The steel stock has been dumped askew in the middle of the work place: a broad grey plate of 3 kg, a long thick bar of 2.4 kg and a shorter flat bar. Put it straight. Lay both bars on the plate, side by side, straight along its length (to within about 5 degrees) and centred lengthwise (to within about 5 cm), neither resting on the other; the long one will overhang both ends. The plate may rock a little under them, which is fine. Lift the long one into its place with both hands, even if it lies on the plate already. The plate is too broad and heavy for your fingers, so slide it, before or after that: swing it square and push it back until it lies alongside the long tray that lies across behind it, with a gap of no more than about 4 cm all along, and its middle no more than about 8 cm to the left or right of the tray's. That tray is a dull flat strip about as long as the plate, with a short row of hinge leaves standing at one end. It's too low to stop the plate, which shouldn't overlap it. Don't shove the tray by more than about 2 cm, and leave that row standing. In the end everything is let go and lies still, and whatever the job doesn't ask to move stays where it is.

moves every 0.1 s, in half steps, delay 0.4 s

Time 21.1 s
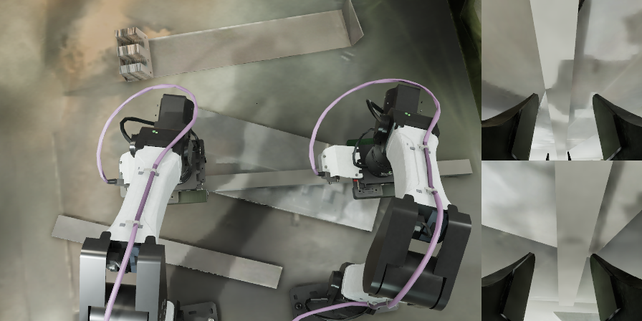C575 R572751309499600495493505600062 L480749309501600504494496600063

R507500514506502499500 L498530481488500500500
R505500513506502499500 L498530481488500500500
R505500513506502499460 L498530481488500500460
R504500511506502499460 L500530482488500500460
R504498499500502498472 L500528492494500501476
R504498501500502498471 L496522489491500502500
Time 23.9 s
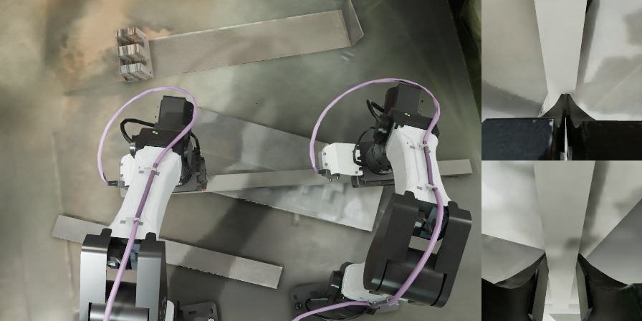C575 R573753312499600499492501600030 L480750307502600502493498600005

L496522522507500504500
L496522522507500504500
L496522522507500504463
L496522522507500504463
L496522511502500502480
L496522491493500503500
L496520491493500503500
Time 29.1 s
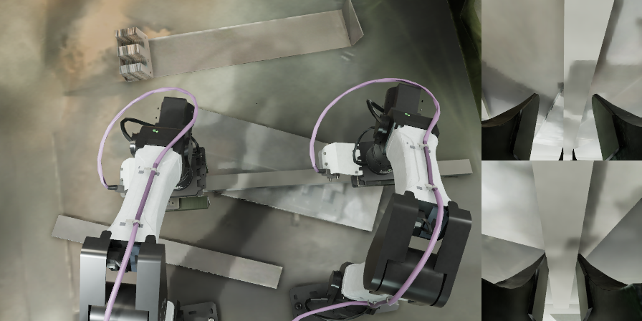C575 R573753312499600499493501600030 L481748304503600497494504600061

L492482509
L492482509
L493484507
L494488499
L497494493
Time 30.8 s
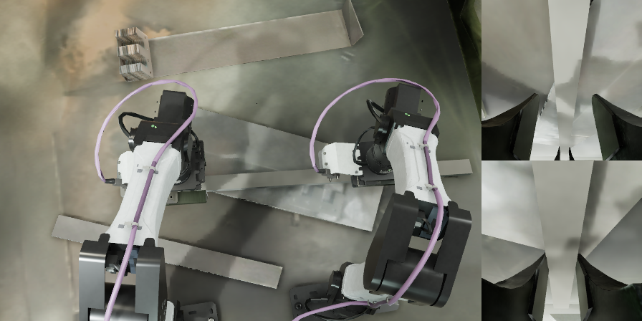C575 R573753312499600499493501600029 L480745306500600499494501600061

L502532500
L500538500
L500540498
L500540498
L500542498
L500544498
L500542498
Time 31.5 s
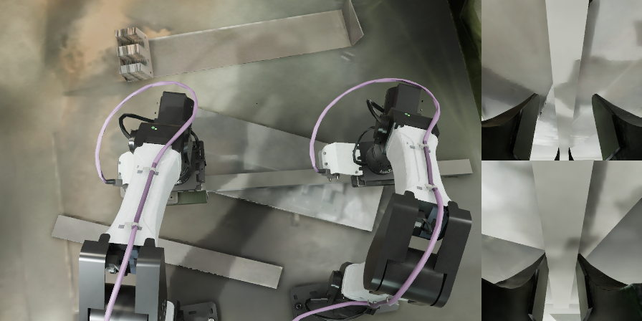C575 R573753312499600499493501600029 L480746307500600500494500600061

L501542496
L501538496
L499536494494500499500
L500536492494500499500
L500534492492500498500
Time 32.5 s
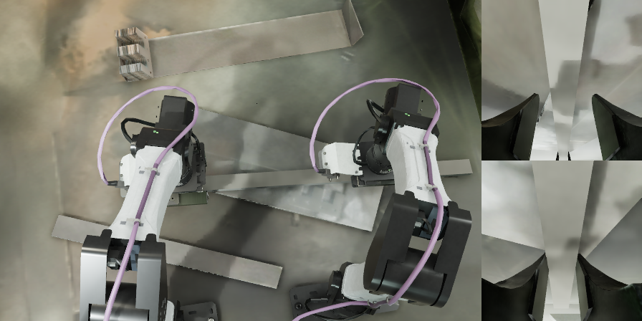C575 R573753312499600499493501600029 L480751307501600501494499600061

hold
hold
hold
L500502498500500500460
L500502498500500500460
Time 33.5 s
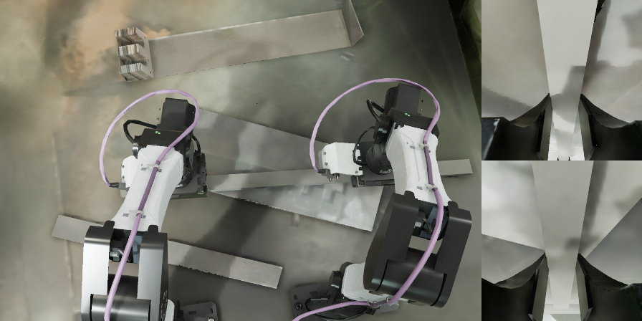C575 R573753312499600499493501600029 L480753307500600500494500600029

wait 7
R510486512507500495490 L506484509505500497490
R518472524512500490490 L514470521510500492490
R506442524515502489490 L499438526512504490490
R492412521517506487490 L486408530514508491490
R465408509516510489490 L458400535516512491490
R444410503518514489490 L437396540517516495490
R437424498520516492490 L429404539519518498490
R431444488515516495490 L425418530515518499490
R429458480513516496490 L424430524512518500490
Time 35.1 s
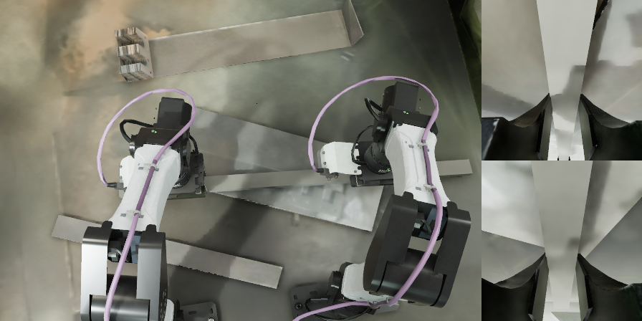C575 R571750311500600497494503600029 L479752307502600499494501600029

R430468474511518498490 L424438522512520500490
R427474465509518498490 L425444518512520500490
R427480459508520500490 L424448513510520502490
R429482455506520501490 L426448512509522504490
R428484451506520501490 L425448509509522504490
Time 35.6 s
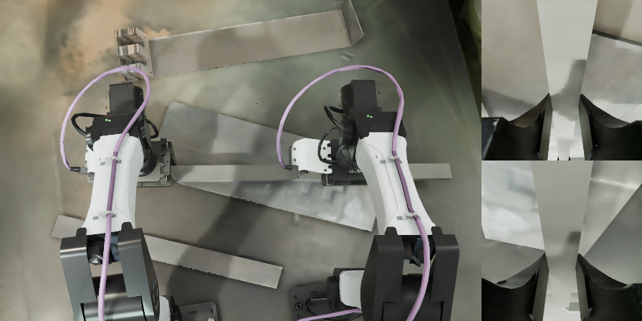C575 R556743309501600501500499600029 L464745311503600501501499600029

R425484448505520503490 L423446507509520504490
R427484449505520503490 L424446503509520506490
R427486445503520505490 L423446499507520505490
R428486443501518504490 L424448495507518505490
R428486443501518504490 L425448495507518505490
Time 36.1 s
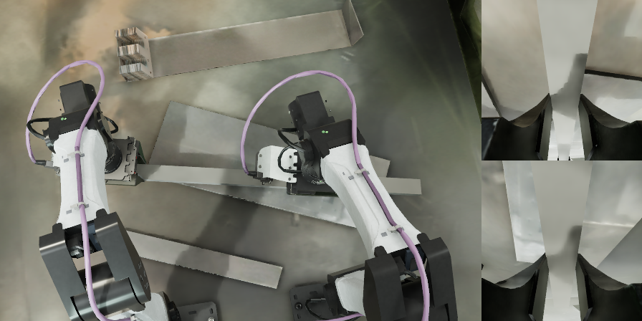C575 R543742304502600501506499600029 L450745311503600502506498600029

R426486442499516504490 L423448489505516507490
R423486444499516506490 L421448486505516507490
R425486448499512506490 L420450484505514507490
R422492452497510505490 L416454479505510507490
R420496451497508505490 L413460477504510509490
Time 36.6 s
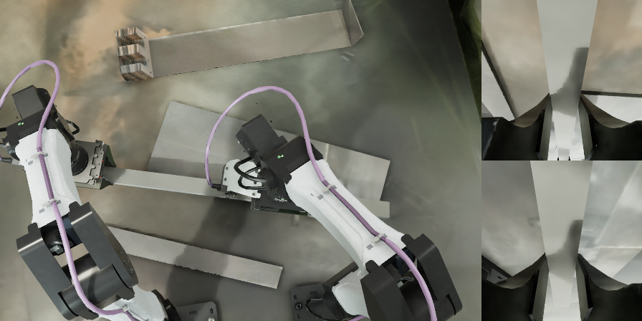C575 R526742295502600502514497599029 L434745310503600503514497599029

R424498452497508505490 L419464478504510509490
R439514459497508505490 L432480482504510509490
R452528466495506505490 L445492489504508509490
R470520476495506505490 L462486498504508509490
R482524480495506505490 L473490503504508509490
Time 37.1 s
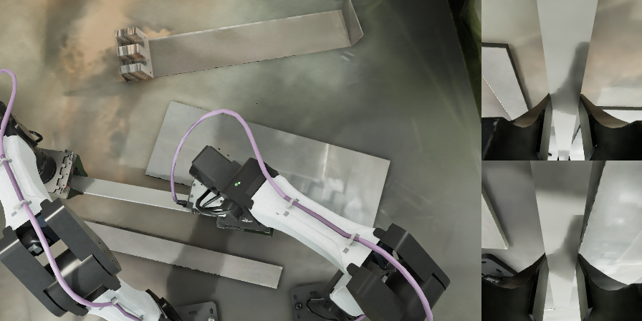C575 R511744287502600503519497598029 L420746305503600502519497598029

R491528482495506505490 L483494505504508509490
R496522481495506505490 L487488504504508509490
R498520477493504503490 L490496498501508506490
R499516473491504502490 L491494494497508505490
R499514473491504502490 L491494492497508505490
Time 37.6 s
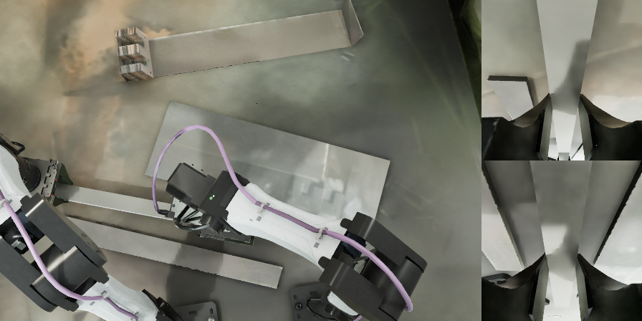C575 R504749284502600503519497598029 L413751303503600502519497598029

R499510473491504502490 L491488492497506505490
R499508473491504502490 L492492490495506505490
R502508472491504502490 L492496488495506505490
R502510472489504502490 L493502486493506505490
R502510472489504502490 L493506484491506504490
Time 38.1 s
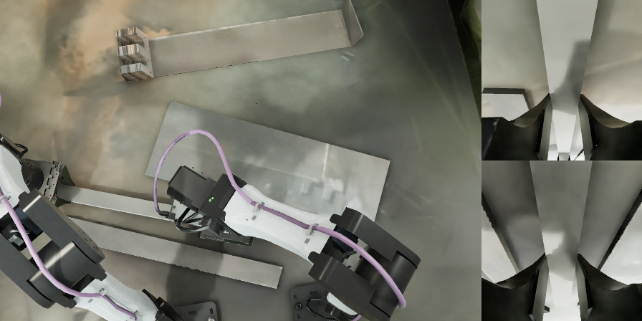C575 R504754284502600503520497598029 L413755303503600503519497598029

R502512470487504502490 L493510482491506504490
R502512470487504502490 L493512482491506504490
R502512470487504502490 L493512482489506504490
R502512470487504502490 L493510482491506504490
R502512470487504502490 L493510482491506504490
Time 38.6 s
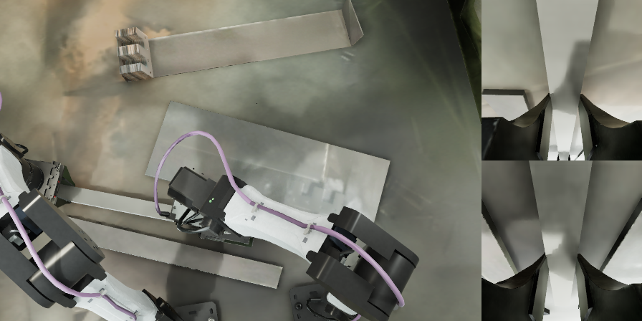C575 R504755284502600503520497598029 L413755303503600503519497598029

R502512470489504502490 L493510482489506504490
R502512470489504502490 L493510482491506504490
R504512472489504502490 L493510482491506504490
R504512472489506502490 L493510482491506504490
R504512472489506502490 L493510482491506504490
R503506486494502501490 L496504491494504501490
R500502500500500500490 L498496500500500500490
R500502500500500500525 L498496500500500500521
R498502498500498500525 L496496499498500500521
R498502498500498500523 L496498497498500502520
R495504493495492503500 L496496497
R494504491493488505500 L496496497
R492504490493486505500 L496498497
R492504490493486505500 L496498497
R498480491493488503500 L500476498
R502458492493492503500 L504454499
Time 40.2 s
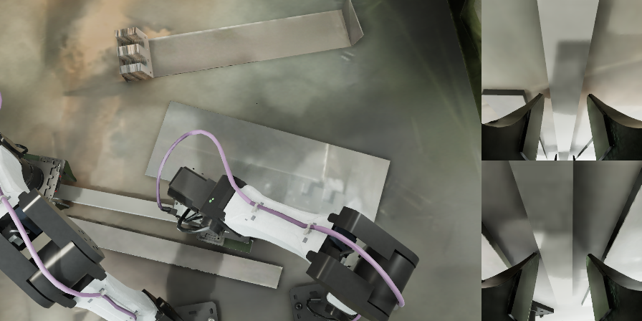C575 R504755285504600506525493597053 L413755304503600503519497598049

R526428491495504503500 L524426503500512500500
R545398491497516504500 L542406506502522502500
R569404491497526505500 L560410506503532505500
R586426487496532501500 L572418508505536505500
R594452478492532498500 L568434505505536505500
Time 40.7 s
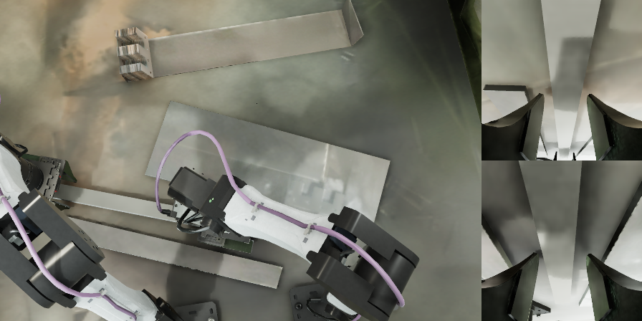C575 R505754285503600505522494597053 L413753303505600501519498598049

R600474471489530496500 L569456500503534505500
R605486466489530496500 L572468498502534502500
R600492469489528496500 L575476494502534502500
R598494471490526498500 L575480494502534502500
R595494472492526498500 L575482494503534505500
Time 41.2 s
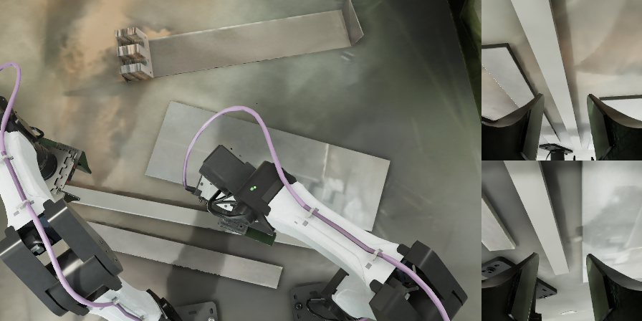C575 R514740287498600508536493593053 L422743305504600502534497594049

R591494471492524500500 L572482496503532505500
R589494471492522500460 L571482500505532505460
R589496473491520502460 L569482502505532505460
R585498472491518502467 L567484499505532505470
R583498472493516503491 L567484499507532504495
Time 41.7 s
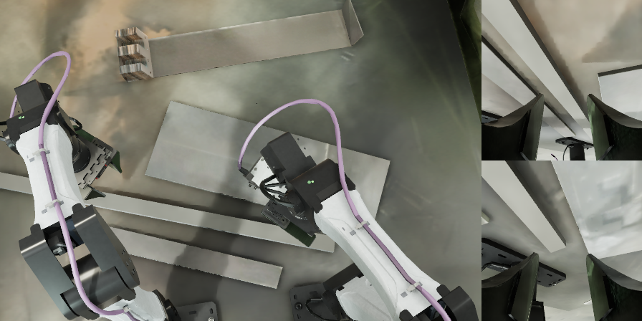C575 R536739285501600507561494579053 L438741306505600500555497583049

R581496473493514503500 L567484499507532504500
R570496475493512505500 L559484502507530504500
R539498479495546507500 L538484502509564504500
R511498484496582509500 L516486499509600504500
R494496491500614512500 L502486498511630504500
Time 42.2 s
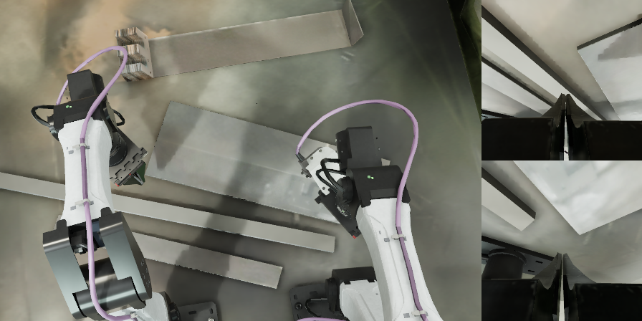C575 R554739284503600506578494563001 L453741307505600498572498570001

R491492496502638511500 L498484502511646504500
R489488506506648509500 L495484505513656505500
R489486512507654507500 L493484507513660505500
R491486516509656506500 L493484507513662505500
R490486518507658505500 L493484507514662503500
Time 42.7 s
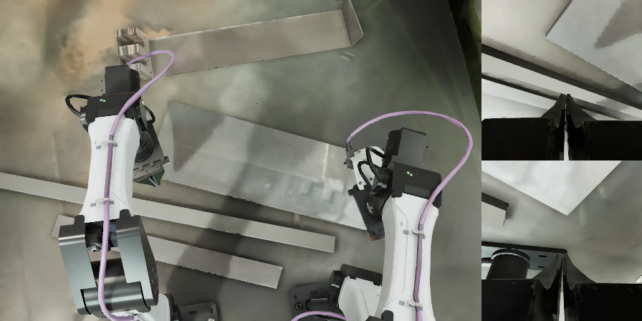C575 R562740280502600501597498524001 L460741307504600498596497528001

R492486519507658505500 L494486509519620498500
R493486517509660506500 L496490511524576491500
R493486515507660505500 L501494515531544480500
R490488510507660505500 L507496518537528469500
R485496503504616511500 L512496523541520459500
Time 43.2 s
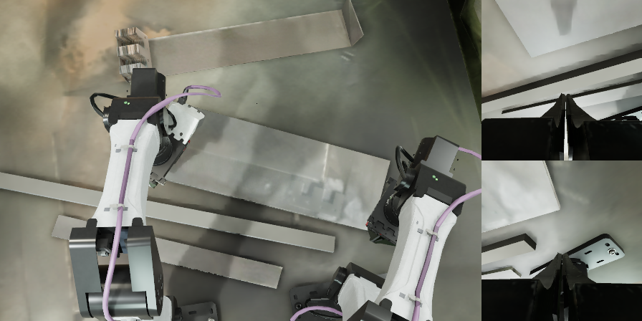C575 R562740279501600500577500436001 L460741306503600498579496439001

R482504496501576515500 L519496526544518454500
R483508495501542516500 L525496529547518450500
R483510495502526519500 L527494530547518448500
R484514497504520519500 L526492532549518449500
R486516499506516520500 L528488532549518449500
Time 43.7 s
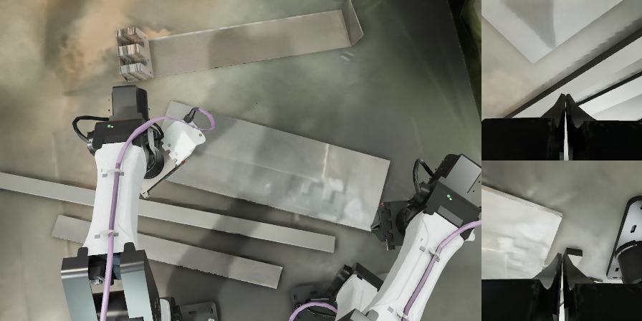C575 R563739282503600505500505400001 L458742304516599507563496422001

R489520504509514518500 L528486532551518449500
R493522507513514519500 L530484533551518449500
R494522509515512517500 L529484530549518449500
R494520511515510517500 L529488528547518450500
R494512511514504513500 L528490522536516460500
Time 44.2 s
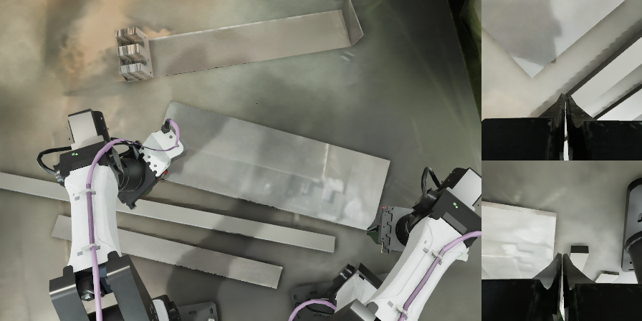C575 R562742281495600505483504402001 L458745304543588522558492419001

R494510511514502511500 L529490518534514460500
R494510509514504511500 L527488516535512456500
R495510507511502508500 L524488511528510461500
R495510507511502508500 L525488507526508460500
R494510509511502508500 L527482507528508461500
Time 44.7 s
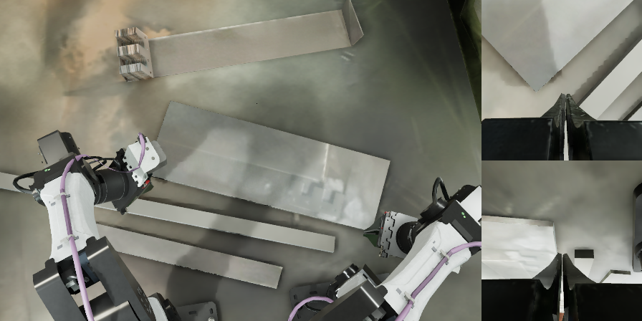C575 R561747281486598511473507404001 L459746306564569534552494415001

R495510507511502508500 L523480509524506464500
R495504507509500506500 L518476510520502473500
R495500507507498504500 L513466515518500483500
R495496507505498503500 L511466515513498488500
R493498505505498503500 L510470512511498488500
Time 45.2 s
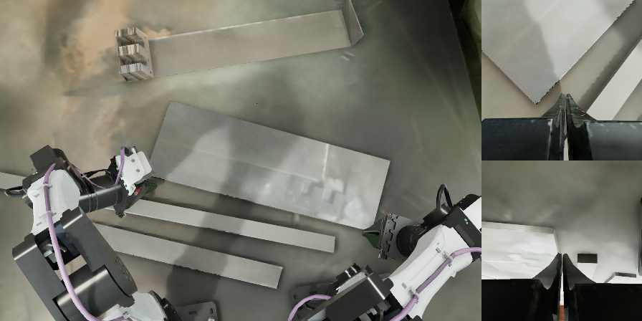C575 R561749281482597515469509405001 L460749306578551537546494411001

R493498505505500505500 L508470512508498489500
R493498503 L508474510506498491500
R496498501 L505484505504498493500
L504490501
L502494500
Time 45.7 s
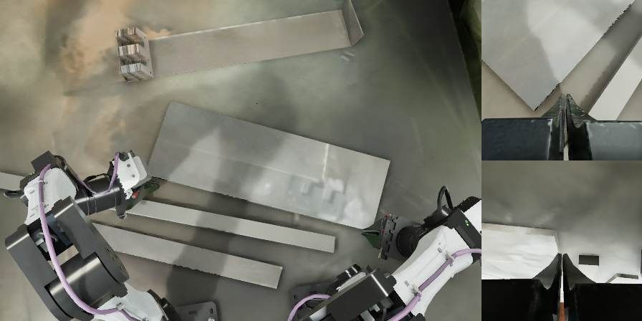C575 R561750282481597517469511405001 L461748307581545538544496410001

hold
hold
hold
L494510499504500501500
L491520496508500500500
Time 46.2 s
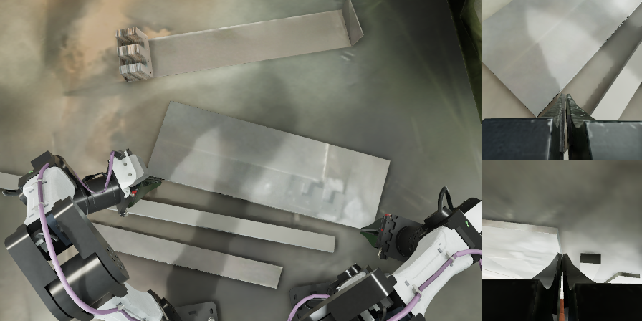C575 R561749282480596519469512406001 L462745308583540540545496411001

L493528496506500499500
L499536496
L505538495
L505538495
L505538497
L505540497
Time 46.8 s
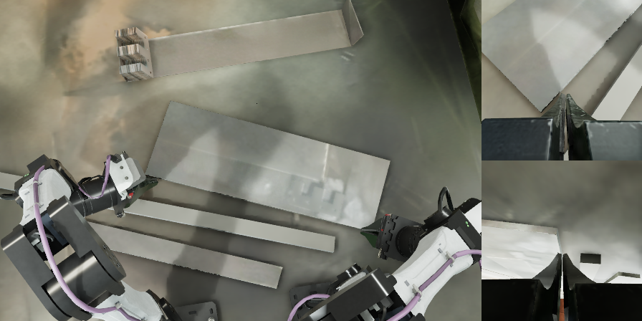C575 R561749282480596519469512406001 L460746308582539542545500411001

L507536505500502502500
L510532512
L509524516504502503500
L507520516504500503500
L505518513
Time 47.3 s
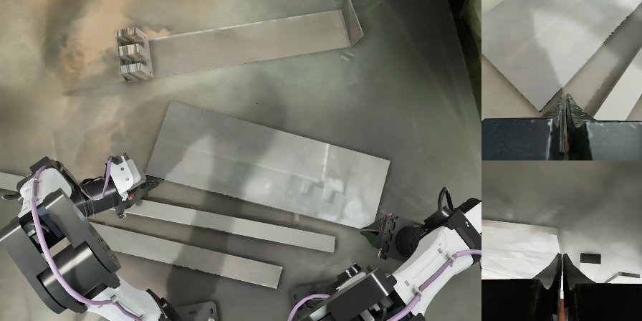C575 R561749282480596519469512406001 L460749308582538542545500411001

L505516515504500501500
L505512517508500502500
L502510523514502503500
L501508525516502503500
L501510525516502503500
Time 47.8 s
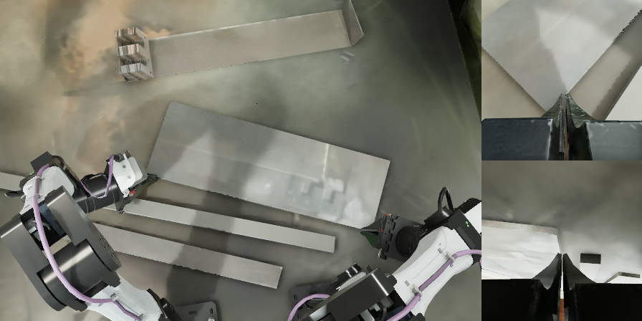C575 R561749282480596519469512406001 L460750311582539543545503411001

L501510525516502503500
L501510525516502503500
L501510525516502503500
L501510525516502503500
L502508523516502503500
L502508523514502503500
L502508523514502503500
L509510498504502501500
L513512478494502499500
L513512474492502498500
L510522469491504502500
L506530471491504504500
L505530473491504506500
L505530475489504506500
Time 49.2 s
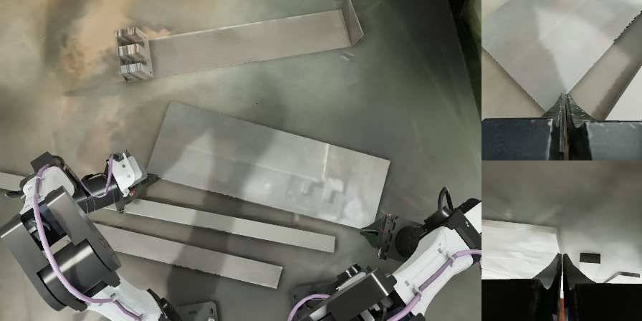C575 R560749282479596519469512406001 L460750311582538543546502411001

L503528484493504507500
L501526494495504507500
L502522500498504508500
L499520506499502506500
L500518508501502506500
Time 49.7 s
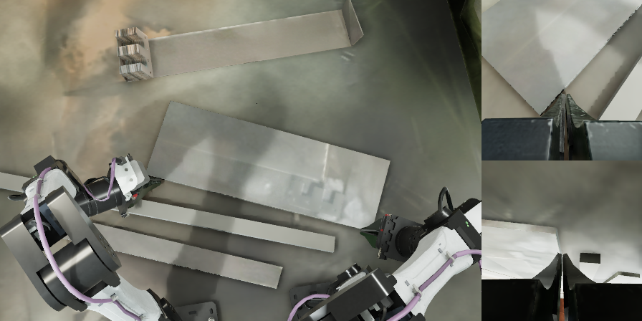C575 R560749282479596519469512406001 L461751309582538542545502411001

L500516508
L500512512503502505500
L498510518507502505500
L497508524511502506500
L497508524513502507500
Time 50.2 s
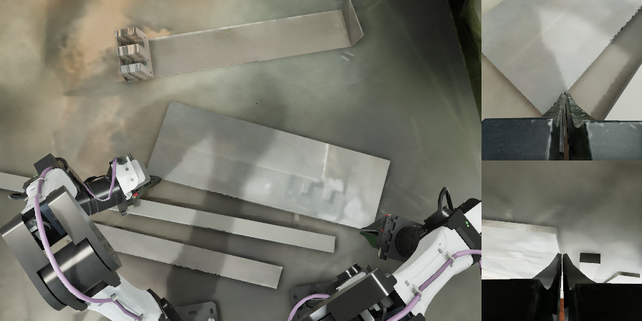C575 R560749282479596519469512406001 L461752310582539543545504411001

L495506524513502507500
L497506524513502507500
L495508524513502507500
L495508524513502507500
L497506524513502507500
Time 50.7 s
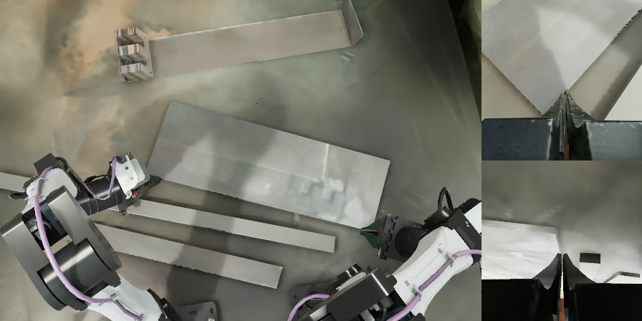C575 R560749282479596519469512406001 L461752310582539543546502411001

L497506524513502507500
L495508524513502507500
L495506524513502507500
L497506524513502507500
L495506524513502507500
L495506524513502507500
L495506524515502507500
L495506524513502507500
L494504531517504505500
L492500539522504504500
L493498546524504505500
L493496547525504505505
L493498546525504505505
L493498544524504505505
L493500544523504507505
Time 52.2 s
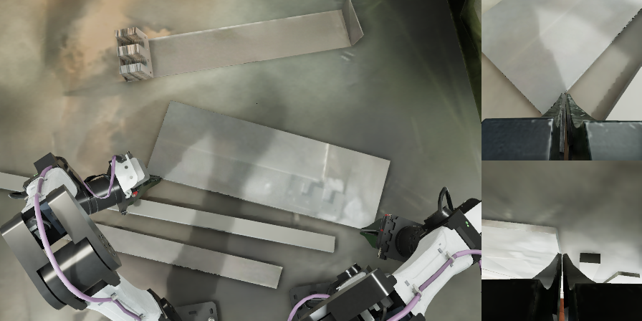C575 R560749282479596519469512406001 L461752311582538543546502411000

L496502542521506506505
L495502544521506506505
L497502546519508506505
L499504547519508506505
L499504547517508505505
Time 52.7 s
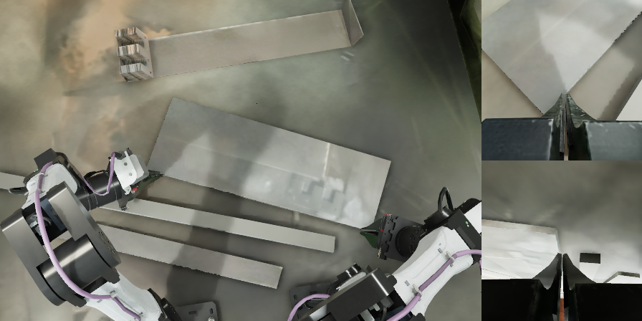C575 R560749282479596519469512406001 L461751313582537543545504411000

L501506545517508505505
L504508544515508505505
L502508539515506505505
L502508533515506505505
L501512527513504507505
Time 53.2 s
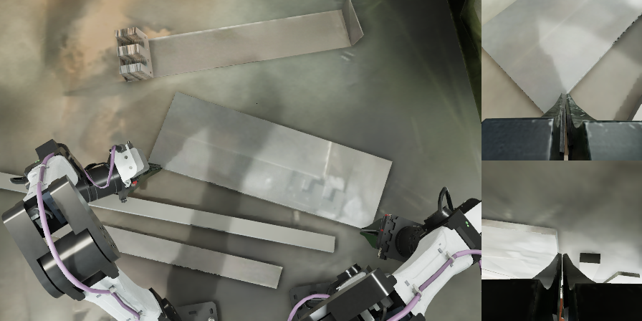C575 R560749282479596519469512406001 L461750316584536541542506410000

L500512520509504506505
L498514512503502505500
L496514507
L497514505
L498514502
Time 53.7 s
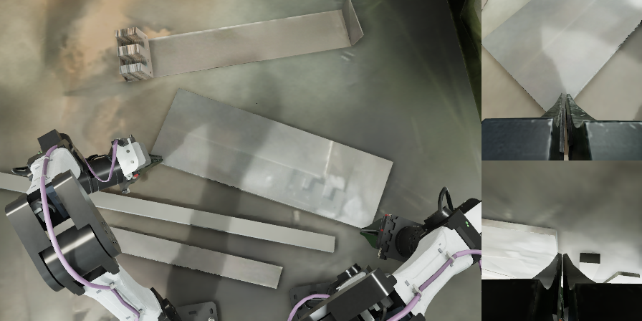C575 R560749282480596519469512406001 L462750321584534541540511409001

L498514500
L498512498
L496512497
L497512495
L497512495
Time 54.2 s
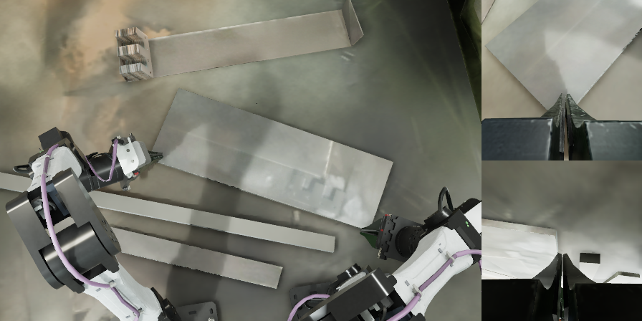C575 R560749282479596519469512406001 L462750322585533542540513409001

L501500494496500499500
L503488495497498493500
L503488495497498493500
L503486495497498493500
L503468495497498493500
L503450495497498493500
L515434489495498493500
L528420481495498493500
L555420470495500495500
R498500500500502502500 L578430458493502493500
L583452453491502492500
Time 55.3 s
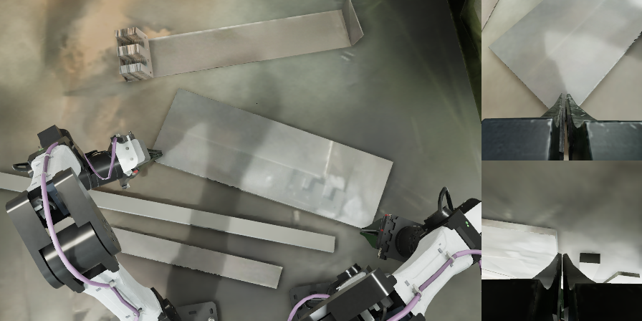C575 R560749282479596519469512406001 L461749323585533542540513409001

L580468459493502493500
R496500499499502504500 L576474464495502493500
L578476467497502493500
R496500499 L580476469499502496500
R496498501499504504500 L579478471501502496500
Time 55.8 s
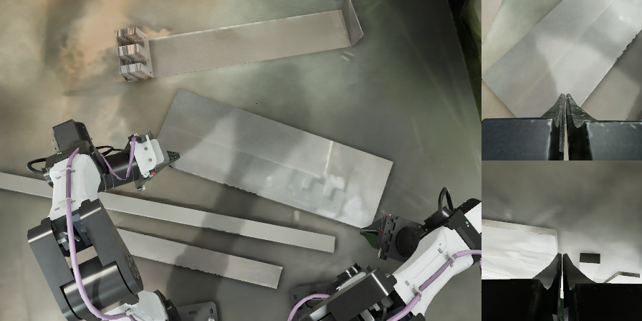C575 R560749282479596519469512406001 L473739318586534538536512407001

R496498501 L575482474500500498500
R496498501499504504500 L572484478502500498500
R496500501 L571484482502500500500
R498500502501504504500 L571482483504498501500
R498500502 L570482485504498501500
